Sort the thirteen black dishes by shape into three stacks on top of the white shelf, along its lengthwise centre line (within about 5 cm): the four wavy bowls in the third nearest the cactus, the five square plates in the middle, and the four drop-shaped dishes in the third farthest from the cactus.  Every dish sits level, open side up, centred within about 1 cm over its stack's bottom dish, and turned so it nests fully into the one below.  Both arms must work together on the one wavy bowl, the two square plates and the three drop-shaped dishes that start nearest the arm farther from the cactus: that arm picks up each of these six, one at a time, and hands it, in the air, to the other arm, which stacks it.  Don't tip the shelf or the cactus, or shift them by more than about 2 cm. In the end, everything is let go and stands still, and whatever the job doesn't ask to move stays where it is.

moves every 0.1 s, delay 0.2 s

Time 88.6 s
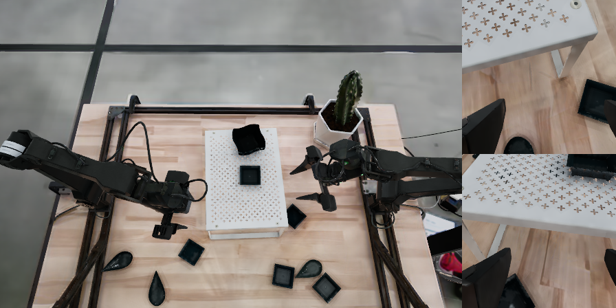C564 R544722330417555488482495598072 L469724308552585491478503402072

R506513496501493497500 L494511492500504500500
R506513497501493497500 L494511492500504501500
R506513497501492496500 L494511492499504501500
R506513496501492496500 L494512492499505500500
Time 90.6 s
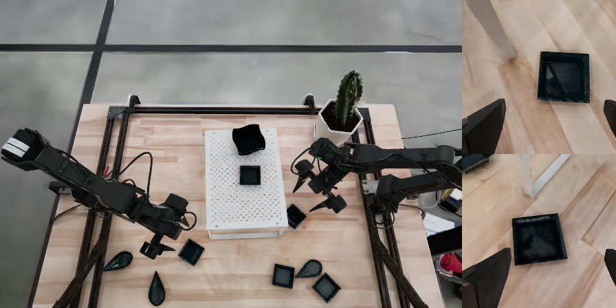C564 R554743324444572459439498580072 L461742295547585477455501411072

R502505498500497498500 L498505497500502501500
R502505499500497498500 L498505497500503500500
R501504499501496499500 L498505498
R501503499501496499500 L498504497500502500500
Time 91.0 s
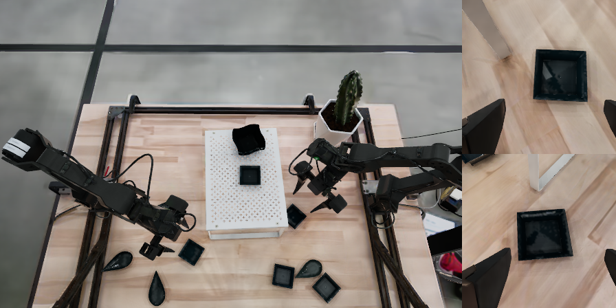C564 R555744324448574457436499577072 L460744294547585475452501412072

R502504499501496498500 L498505497
R502505499500496498500 L498505497500502501500
R502504499500497498500 L498505498
R502504499501497499500 L498505497500502500500
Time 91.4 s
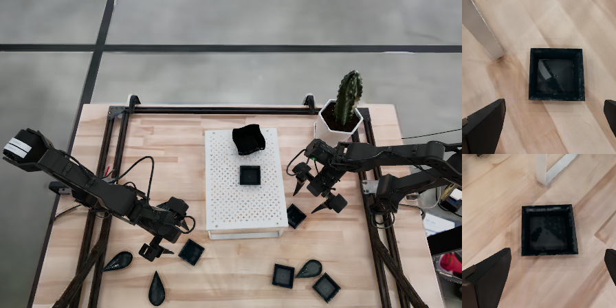C564 R555746323452575455432499573072 L460745293546585474450501413072

R501502499 L498503499
hold
hold
hold
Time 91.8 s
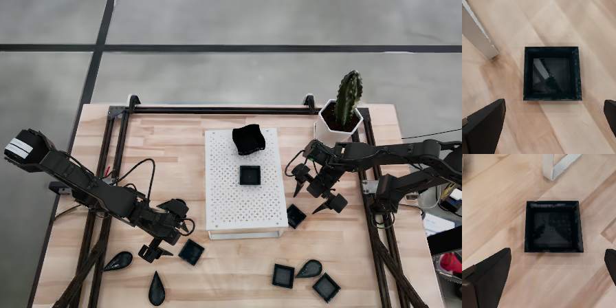C564 R556747323454576454429500570072 L459746292546585473449501414072

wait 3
R498504498 L503504497
R496508496 L506507495
R494510495 L507509494
R494510495 L506510494
R495510494 L506510495
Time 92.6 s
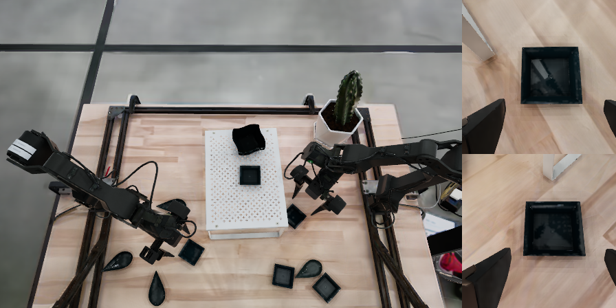C564 R555749322454576454429500570072 L460749291545585473448501415072

R495509494 L507510496
R495510494 L507510496
R495509495 L506509496
R496507496 L505508497
